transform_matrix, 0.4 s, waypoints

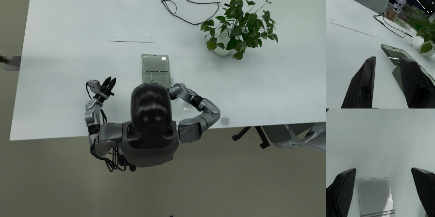R 186 -39 60, -24 67 -70, 91 40 8, 62. L 295 170 121, 88 -47 -3, -39 -77 50, 27. Camera -70 53 926, 25 -16 -95, -4 -99 16
right matrix: -0.336 0.912 -0.236 0.186 0.624 0.403 0.669 -0.039 0.705 0.078 -0.704 0.060; gripper: 0.062
left matrix: 0.256 -0.390 0.884 0.295 0.434 -0.771 -0.466 0.170 0.864 0.504 -0.028 0.121; gripper: 0.027

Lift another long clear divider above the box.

right matrix: -0.406 0.850 -0.335 0.182 0.675 0.527 0.517 -0.065 0.616 -0.016 -0.788 0.047; gripper: 0.063
left matrix: 0.257 -0.389 0.885 0.295 0.436 -0.771 -0.465 0.170 0.863 0.505 -0.029 0.121; gripper: 0.026
